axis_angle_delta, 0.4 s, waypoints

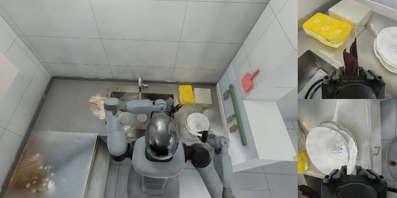R 237 -338 305, 46 21 -86, -89 16 -43, 22. L 457 -164 301, 33 -52 -79, -83 -56 2, 33. Camera -199 40 1590, 50 3 -86, 5 -100 0

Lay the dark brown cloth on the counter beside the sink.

right position: 0.1 0.0 0.0; rotation: 0.98 0.18 -0.03 0.1; gripper: 2.1
left position: 1.4 -7.9 -2.0; rotation: -0.01 -0.12 -0.99 10.3; gripper: 0.0
